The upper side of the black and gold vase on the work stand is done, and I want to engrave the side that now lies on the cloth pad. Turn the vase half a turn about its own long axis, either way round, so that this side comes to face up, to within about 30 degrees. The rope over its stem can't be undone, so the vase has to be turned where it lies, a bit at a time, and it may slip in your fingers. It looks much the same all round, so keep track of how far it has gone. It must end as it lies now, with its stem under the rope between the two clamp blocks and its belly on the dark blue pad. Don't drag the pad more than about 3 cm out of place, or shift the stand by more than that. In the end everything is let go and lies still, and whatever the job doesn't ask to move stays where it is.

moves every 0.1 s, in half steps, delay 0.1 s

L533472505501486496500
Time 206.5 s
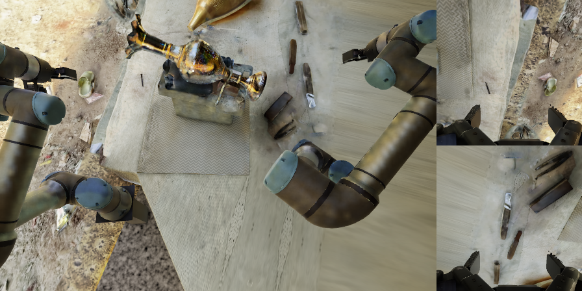C566 R623678417497587549400501492088 L358679399498588548400500495087

L567444512503472493500
L592420516507462491500
L589420514507462491500
L591422512507464491500
L593422511505464491500
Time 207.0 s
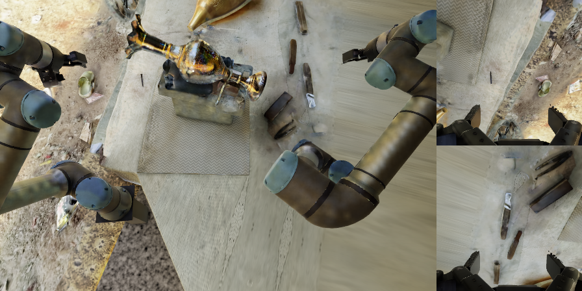C566 R623678417497587549400501492088 L373665402491586550404506473087

L593424511505462491500
L595424513506462489500
L571448511505472491500
L548470509503482495500
L527486506500490498500
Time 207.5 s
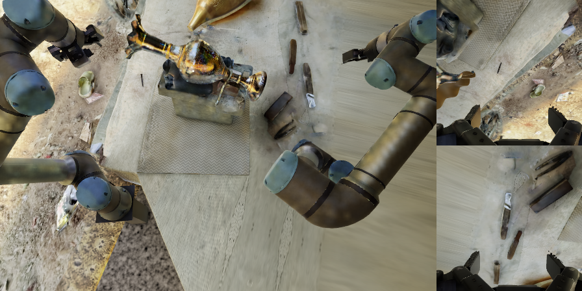C566 R623678417497587549400501492088 L392650404484585550415514450087

L529484505502490498500
L527482506502490498500
L530484507502488498500
L530484507502490498500
L523488504502492498500
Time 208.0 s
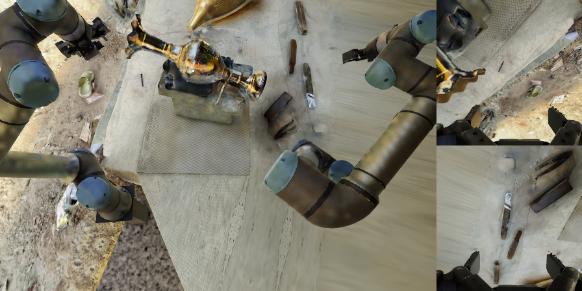C566 R623678417497587549400501492088 L398646405482585549419516443087

L521490505502492498500
L524492508502490498500
L532492511502490498500
L532492511502490498500
L532490509502490498500
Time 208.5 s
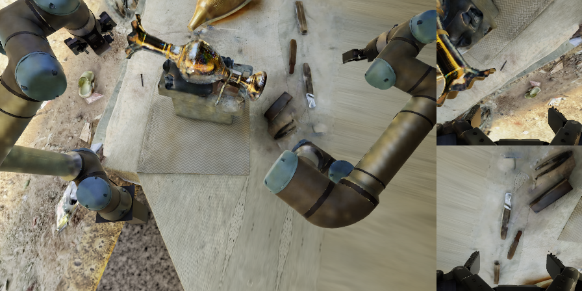C566 R623678417497587549400501492088 L404644407480585549424518438087

L530490509502490498500
L532490509502490498500
L524494508502492498500
L524498508502492498500
L524502510502490498500
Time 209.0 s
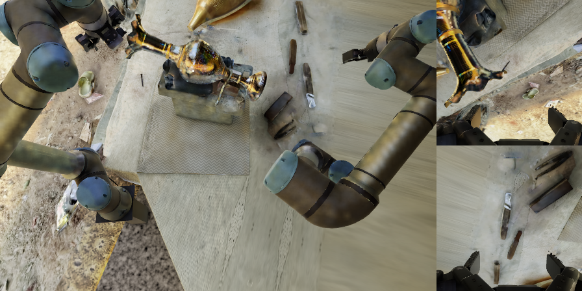C566 R623678417497587549400501492088 L410642409478585549429520433087

L530502513501490496500
L530502513501490496500
L530502513502490498500
L532502513502488498500
L531502515502488498500
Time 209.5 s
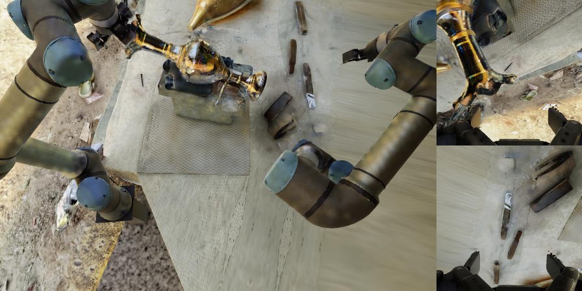C566 R623678417497587549400501492088 L417643412476584548435522427087

L524502510500492498500
L522506511500492498500
L522510513500492498500
L527512516502490498500
L529510518502490498500
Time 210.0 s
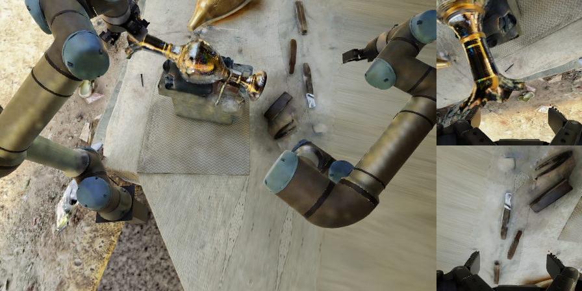C566 R623678417497587549400501492088 L422644414474585546441523423087

L529510516504490497500
L529510518501490496500
L527512516501490496500
L520510513500492498500
L518512513502490498500
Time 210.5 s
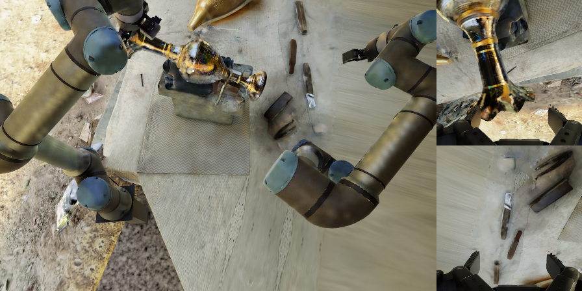C566 R623678417497587549400501492088 L428647418472585545447526419087

L521512515502490498500
L525516518502488498500
L525516516502490498500
L523516517502490498500
L523516517502490498500
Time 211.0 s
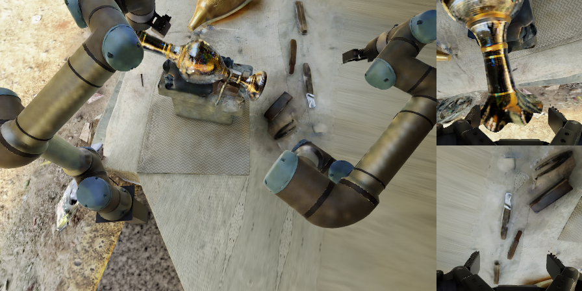C566 R623678417497587549400501492088 L433650421470585544454527416087

L523516519502490498500
L519512515502492498500
L516512514502492498500
L514512512502492498500
L516514512502492498500
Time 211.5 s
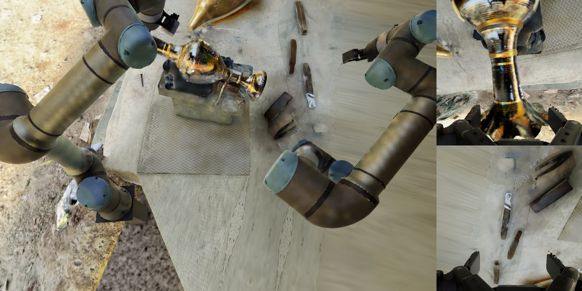C566 R623678417497587549400501492088 L437653424468585543460529413087

L514512510502494498500
L512510510500494498500
L511508508
L509508509500496498500
L509508507502496498500
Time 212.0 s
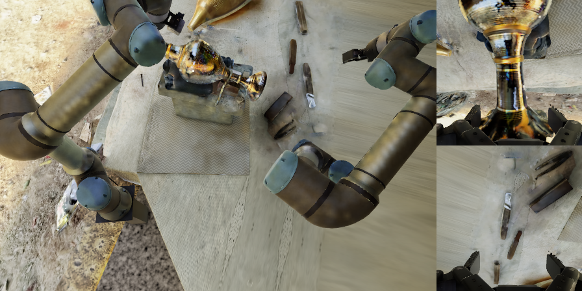C566 R623678417497587549400501492088 L440655426468585542464530412087

L509508507
L507510507500496500500
L507508507
L505506505500496500500
L505504503
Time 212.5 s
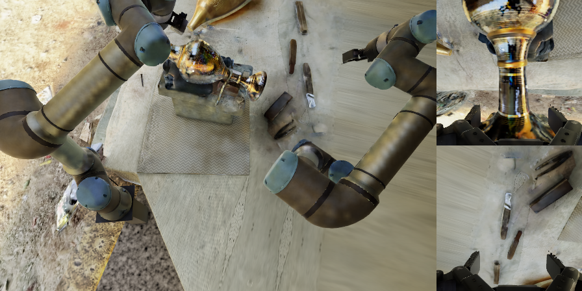C566 R623678417497587549400501492088 L441657428467585541466530411087

L505504503502496500500
L505506505
L505504505
L505504503500498498500
L505504503
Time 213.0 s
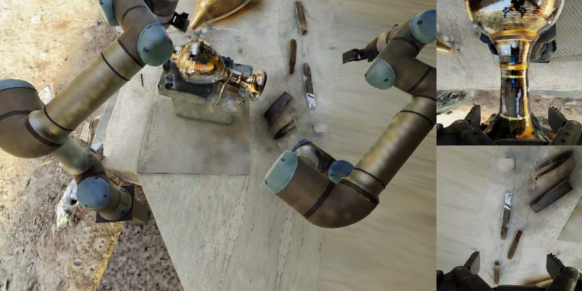C566 R623678417497587549400501492088 L442657428467585542468531411087

L505504503
L505504505500498500500
L505504503
L505504503
L505504503500496500500
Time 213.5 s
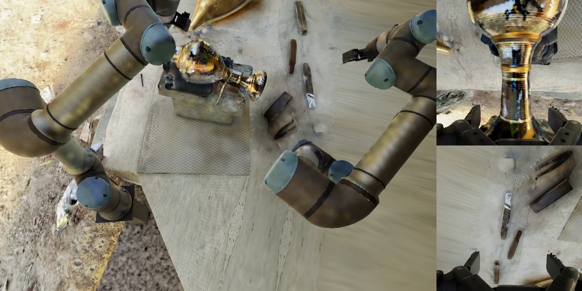C566 R623678417497587549400501492088 L443658429467585541469531410087

L505506503
L503504504
hold
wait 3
L496512503498500498500
L492522503494498499500
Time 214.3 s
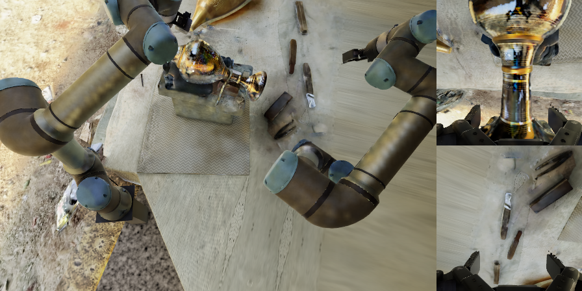C566 R623678417497587549400501492088 L444659430466585540471531410087

L486530504492498499500
L487528506492498501500
L487532506492498501500
L490524504494498501500
L491524506494498501500
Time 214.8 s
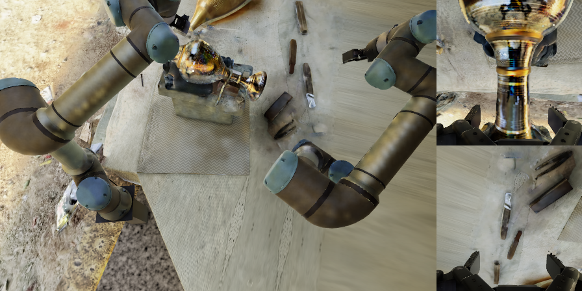C566 R623678417497587549400501492088 L441665431466587535473526408087

L491524509494498501500
L490528512492498501500
L491526509492498501500
L491522509494498501500
L493520507494498501500
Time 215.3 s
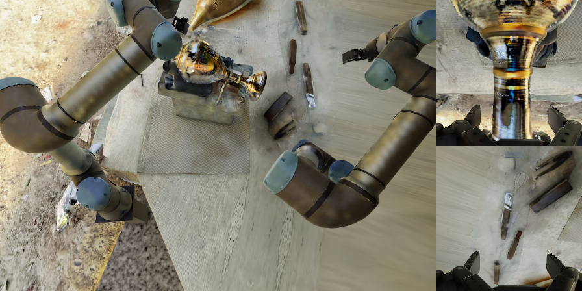C566 R623678417497587549400501492088 L439670433465589530474521406087

L493516507
L495516505
L495514505498500502500
L494514503
L492512503
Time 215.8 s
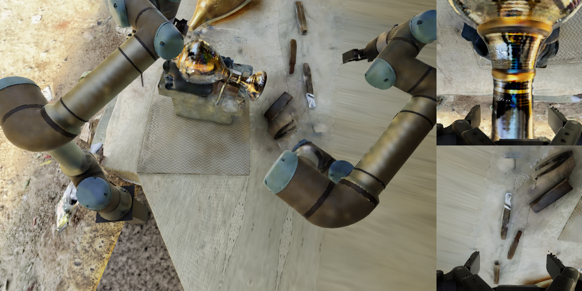C566 R623678417497587549400501492088 L438674434464589527475519405087

L494512503498500500500
L494508503
L496506503
L496508503
L496508501
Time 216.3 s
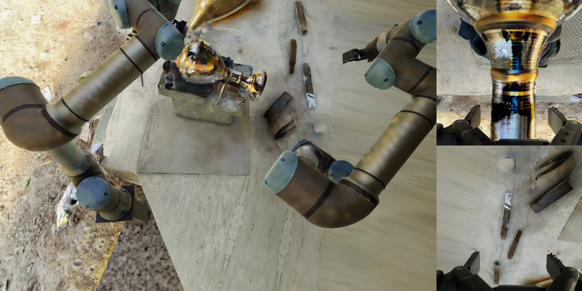C566 R623678417497587549400501492088 L437676435463589526475518405087

L496508501498500500500
L496504501
L496504501
L498504502
L496506503
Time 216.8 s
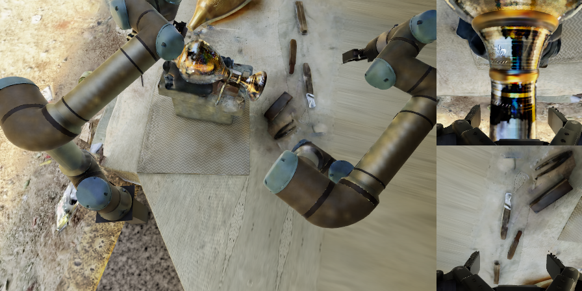C566 R623678417497587549400501492088 L436678435463589526475517405087

L496506503
L496506501
L498504500498498500500
L496504501
L496504501
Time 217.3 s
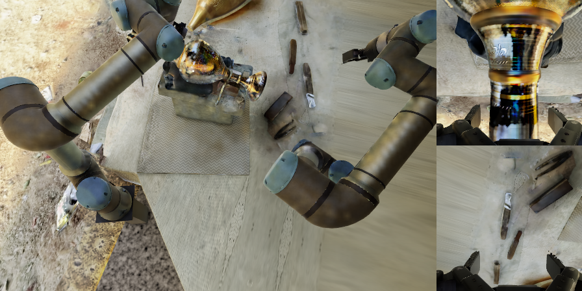C566 R623678417497587549400501492088 L436679436463590525476517404087

L498504500
L498504500
hold
hold
hold
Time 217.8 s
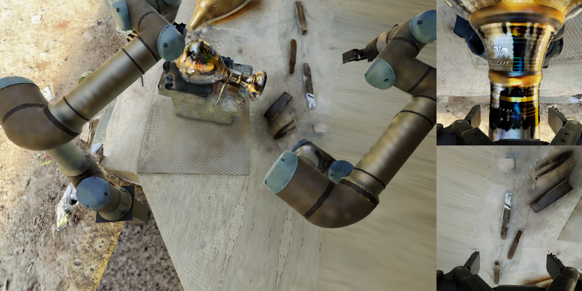C566 R623678417497587549400501492088 L435680436463590524476516404087

hold
L498498500500500500460
L500500500500500500460
L500500500500500500460
L500500500500502500460
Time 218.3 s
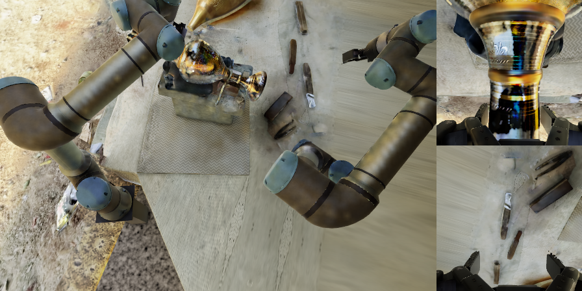C566 R623678417497587549400501492088 L435680436463590524476516404066

L500500500500500500460
L500500500500500500460
L500500498500500500460
hold
hold
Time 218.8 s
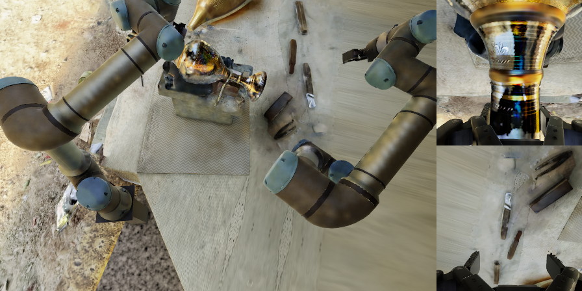C566 R623678417497587549400501492088 L435680436463590525476516404061

hold
hold
L500500502508504499490
L503500504516506497490
L503498506530512495490
L503498508536514494490
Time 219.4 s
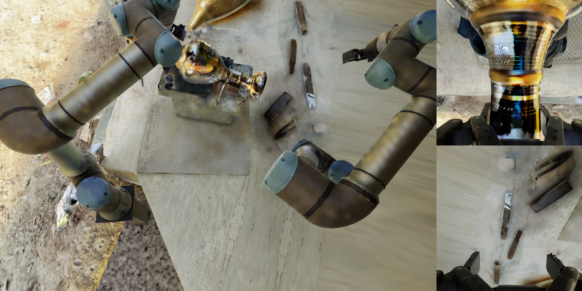C566 R623678417497587549400501492088 L435680436465588531474523406061

L504496510541516491490
L504496510541516491490
L503494508541518491490
L503494508541518493490
L503494506541516493490
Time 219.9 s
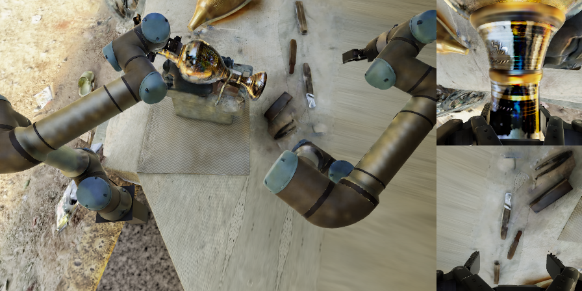C566 R623678417497587549400501492088 L436679438476575561465552422061

L503494506541516493490
L503494506541516491490
L503494506541516491490
L503494506539516492490
L503492504540516494490
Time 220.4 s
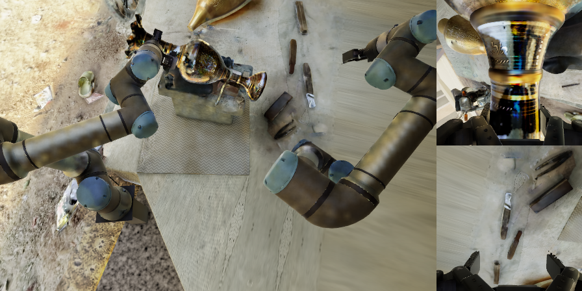C566 R623678417497587549400501492088 L437677439489552585460576449061

L503492504536514494490
L502494502534514495490
L503494504532512495490
L502494502532512495490
L502496502529512493490
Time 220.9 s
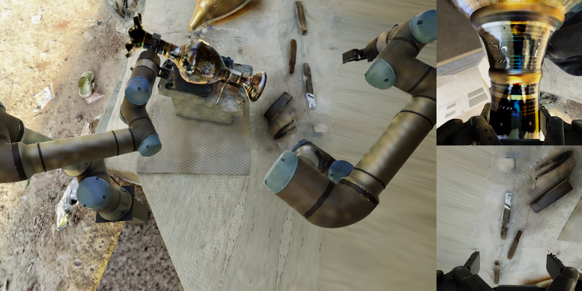C566 R623678417497587549400501492088 L438676440502527596459588476061

L502496502529512493490
L502494502531514493490
L502494502534512495490
L502494500536514494490
L502494500538514494490
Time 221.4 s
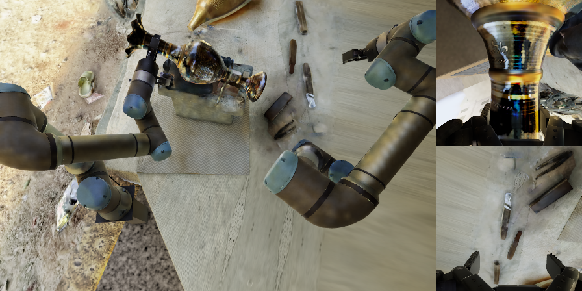C566 R623678417497587549400501492088 L438674440513502599463593503061

L502494500534514495490
L502496500528512496490
L502498500514506498490
hold
hold
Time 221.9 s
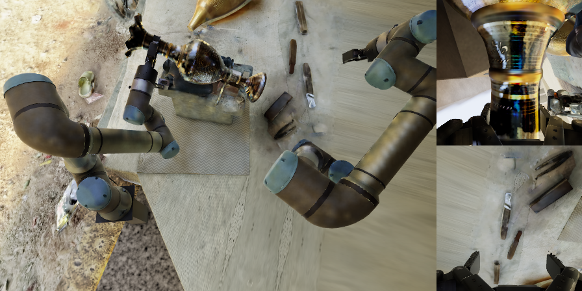C566 R623678417497587549400501492088 L439673440521480596468591525061

hold
hold
L500502502498498500526
L500502502494498501526
L498504500486494502526
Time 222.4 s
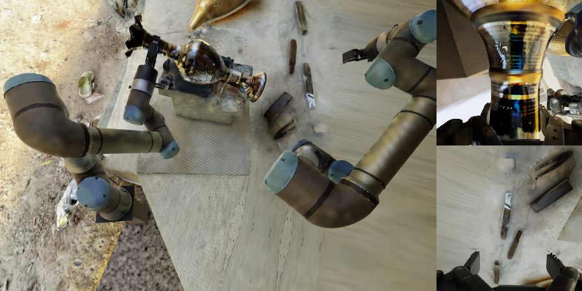C566 R623678417497587549400501492088 L439673440520481596467591525063

L498502498478492501522
L496504499470488503508
L496506501466486505500
L494506499464486506500
L496504499466486505500
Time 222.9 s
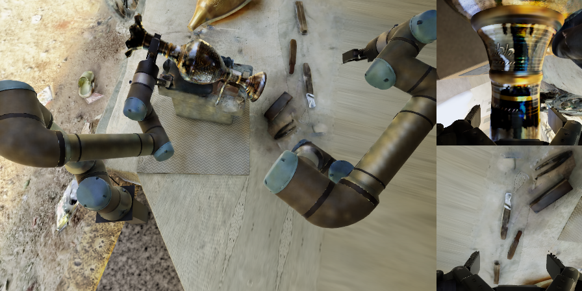C566 R623678417497587549400501492088 L439675440513502599462592503087

L494502499470486503500
L496504499470486503500
L496504499470488503500
L495502497470488503500
L495502497470488505500
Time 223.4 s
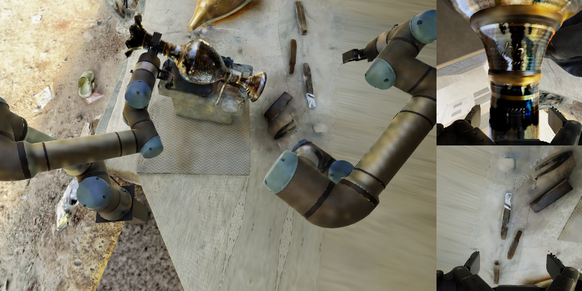C566 R623678417497587549400501492088 L438676440502527596459588476087

L495502497468486505500
L495502497466484505500
L495504497464484504500
L495504497462482504500
L495504497460482504500
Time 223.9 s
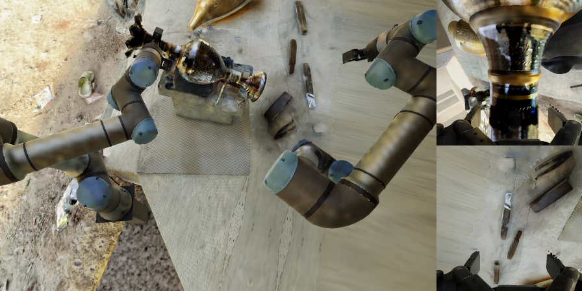C566 R623678417497587549400501492088 L437677439490552585459576449087

L497504496459482507500
L495506495459484507500
L497504494459484507500
L497506494460482506500
L497504494461482508500
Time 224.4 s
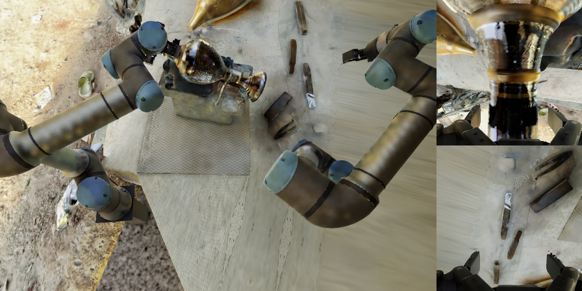C566 R623678417497587549400501492088 L436678438477575562464552423087

L497506494461482508500
L497504492460482506500
L497504492460482506500
L497502494466486505500
L499502496472488504500
